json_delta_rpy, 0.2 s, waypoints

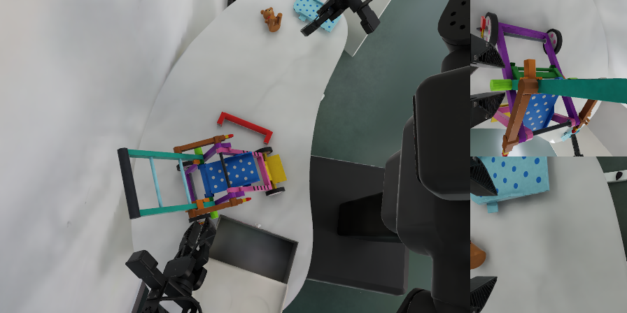R 232 -547 61, 41 -6 -91, 41 90 13, 98. L 409 159 190, -5 -81 -59, -74 -36 57, 34. Camera 329 160 963, 5 -23 -97, -98 -21 0

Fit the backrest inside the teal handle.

{"right": {"position": {"x": -10.0, "y": -34.6, "z": -2.0}, "rotation": {"roll": -3.7, "pitch": -1.5, "yaw": 0.6}}, "left": {"position": {"x": 0.1, "y": 0.0, "z": 0.0}, "rotation": {"roll": 0.1, "pitch": 0.0, "yaw": 0.1}}}
